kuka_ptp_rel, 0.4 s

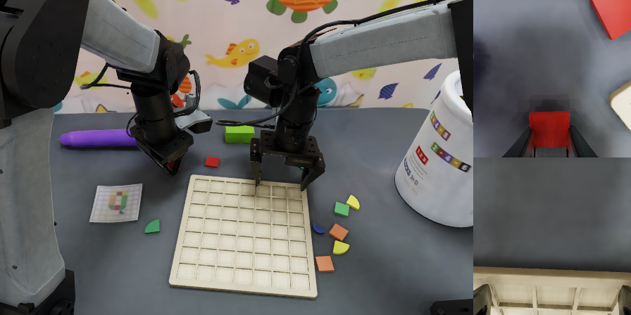R joints 41 126 92 -61 -9 49, 281 -33 21, -15 7 -99, -15 -99 -5, 84. L joints -20 110 69 -44 3 27, 330 177 21, 6 -8 -99, -74 -67 1, 24. Camera -151 123 521, 70 -11 -70, -9 -99 6

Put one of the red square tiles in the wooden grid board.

R: PTP_REL {A1 0.10, A2 0.02, A3 0.08, A4 -0.07, A5 0.16, A6 0.12}
R: GRIP(83.8)
L: PTP_REL {A1 -5.29, A2 -5.42, A3 -3.05, A4 -6.54, A5 -1.95, A6 4.28}
L: GRIP(18.9)
